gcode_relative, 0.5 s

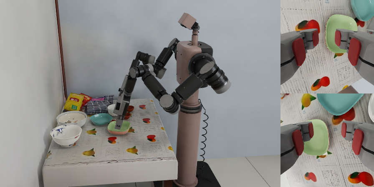R 500 -30 91, 38 26 -89, -29 -88 -38, 77. L 502 157 93, 21 -38 -90, -20 -92 34, 46. Camera 530 1712 862, -10 -93 -34, -99 11 0

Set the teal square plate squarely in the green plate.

T1 G91 G1 X11.6 Y-46.5 Z11.1 A3.8 B9.0 C-33.0 S106.0
T2 G91 G1 X-15.3 Y62.6 Z54.5 A-0.3 B0.2 C-0.1 S105.7
